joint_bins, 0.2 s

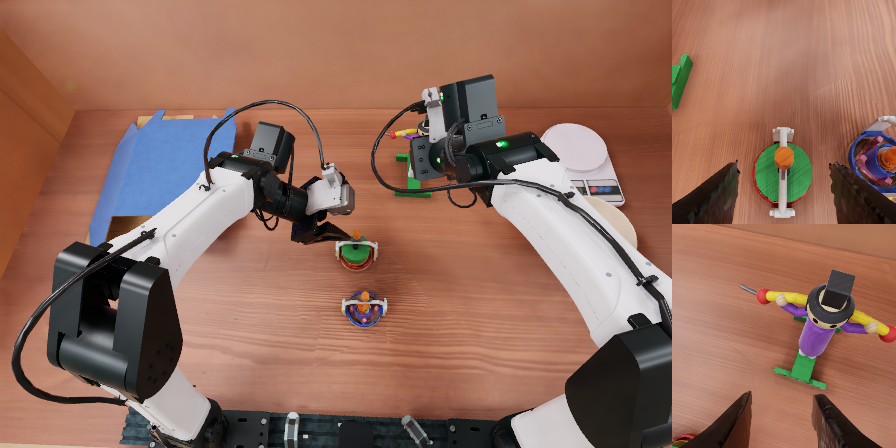R joints 17 100 84 -33 0 3, 456 -115 220, 63 18 -75, 25 -97 -2, 33. L joints -16 106 77 -44 48 68, 343 27 157, -1 -77 -64, -100 1 1, 49. Camera 49 6 752, 44 5 -90, 3 -100 -4

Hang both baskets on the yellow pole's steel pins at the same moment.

125 107 96 136 95 96 95 127 129 128 127 130 128 138
